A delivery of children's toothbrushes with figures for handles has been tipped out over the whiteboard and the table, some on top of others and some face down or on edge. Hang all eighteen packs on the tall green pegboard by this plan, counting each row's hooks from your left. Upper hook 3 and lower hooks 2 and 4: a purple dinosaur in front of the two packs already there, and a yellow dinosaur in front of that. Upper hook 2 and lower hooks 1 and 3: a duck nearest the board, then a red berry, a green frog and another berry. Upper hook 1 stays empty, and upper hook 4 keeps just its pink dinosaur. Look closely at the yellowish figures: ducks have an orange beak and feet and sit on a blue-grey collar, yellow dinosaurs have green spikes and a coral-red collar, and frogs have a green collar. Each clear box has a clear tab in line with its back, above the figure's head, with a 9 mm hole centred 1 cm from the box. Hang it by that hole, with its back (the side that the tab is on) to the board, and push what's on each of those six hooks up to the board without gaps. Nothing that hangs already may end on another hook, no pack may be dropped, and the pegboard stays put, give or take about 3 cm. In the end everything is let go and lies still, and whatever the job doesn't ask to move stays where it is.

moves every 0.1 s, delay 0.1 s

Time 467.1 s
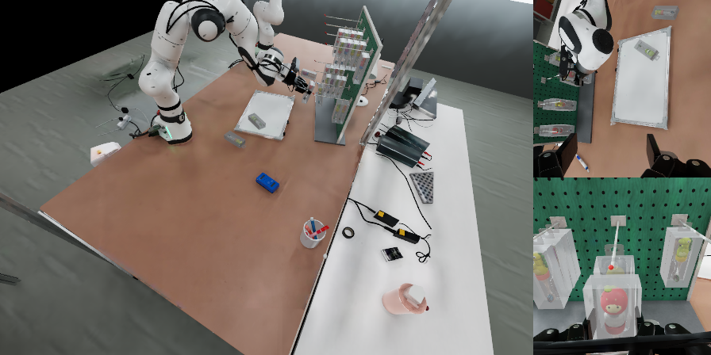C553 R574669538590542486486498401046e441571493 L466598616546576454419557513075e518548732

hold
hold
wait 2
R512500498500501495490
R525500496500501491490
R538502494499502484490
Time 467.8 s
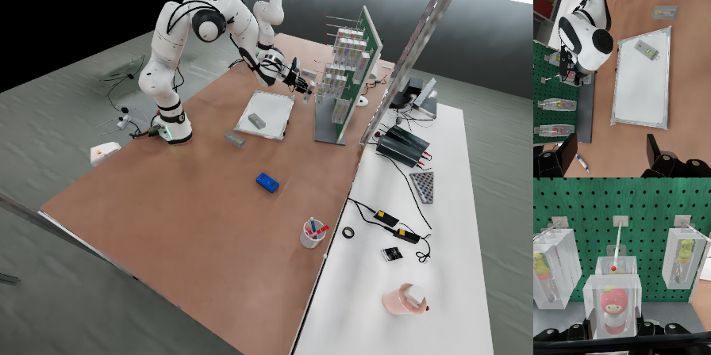C553 R575669539591540487487497401046e443572493 L466598616546576454419557513075e518548732

R546505493500503480490
R536505497501503483490
R523504501502503489490
R511501503502502494527
R504498503503502497527
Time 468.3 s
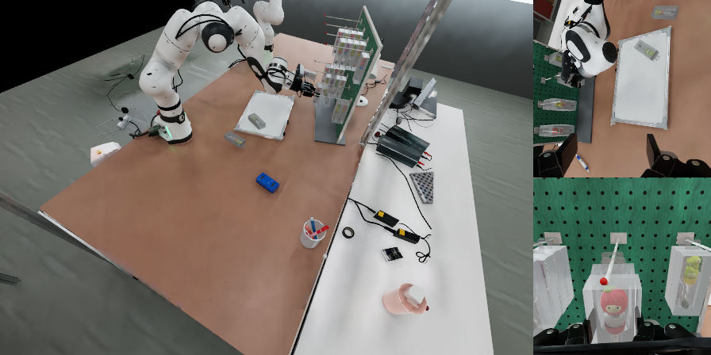C553 R587671536596524485486496401046e449580494 L466598616546576454419557513075e518548732

R500497501502502498527
R499497500502502498519
R499498500502502498506
hold
hold
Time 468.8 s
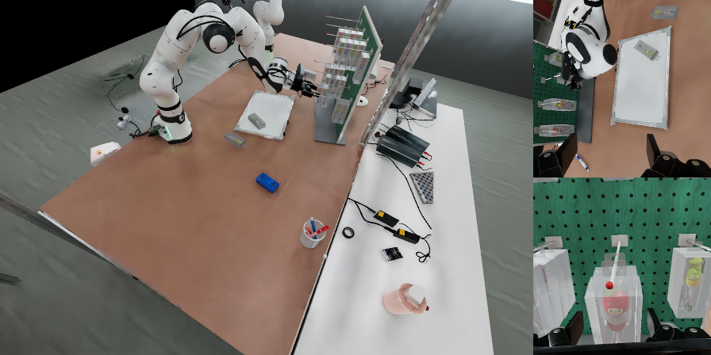C553 R588670537596523485485498401072e450581495 L466598616546576454419557513075e518548732

R499501498
R499501498
R498502498
R498502499
R498501499
R483501501
R469500503
R465499504
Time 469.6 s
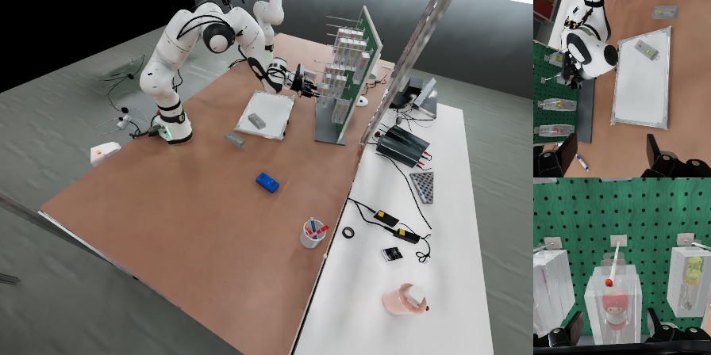C553 R587671537596522484484499401072e450581496 L466598616546576454419557513075e518548732

R464495503493498505500
R467492501487497509500
R470491497481495513500
R472493496478493515500
R473496496478491516500
